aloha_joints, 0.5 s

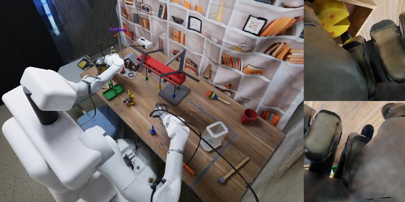R joints -54 -70 -5 -127 -93 49 -19, 457 -133 180, 73 11 -67, 6 -99 -10, 22, tips -41 -145 241, -40 -175 241, -18 -139 143, 9 -133 147, 29 -139 138. L joints 20 6 -14 -51 108 77 -47, 491 599 40, 2 8 -100, -30 95 7, 44, tips -16 148 234, -17 201 233, 1 151 133, 23 148 131, 42 154 122. Camera -56 -562 1185, 42 43 -80, 72 -70 0
[0.348, 0.100, -0.236, -0.890, 1.889, 1.335, -0.813, 0.45, -0.016, 0.148, 0.234, -0.017, 0.201, 0.233, 0.001, 0.151, 0.133, 0.023, 0.148, 0.131, 0.042, 0.154, 0.122, -0.934, -1.213, -0.085, -2.224, -1.620, 0.847, -0.335, 0.23, -0.041, -0.145, 0.241, -0.040, -0.175, 0.241, -0.018, -0.139, 0.143, 0.009, -0.133, 0.147, 0.029, -0.139, 0.138]

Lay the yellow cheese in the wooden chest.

[0.320, 0.014, -0.404, -0.881, 1.947, 1.270, -0.688, 0.52, -0.017, 0.146, 0.234, -0.017, 0.202, 0.233, 0.001, 0.151, 0.133, 0.023, 0.148, 0.131, 0.042, 0.154, 0.122, -0.934, -1.213, -0.085, -2.224, -1.620, 0.847, -0.335, 0.25, -0.041, -0.146, 0.241, -0.040, -0.175, 0.241, -0.018, -0.139, 0.143, 0.009, -0.133, 0.147, 0.029, -0.139, 0.138]
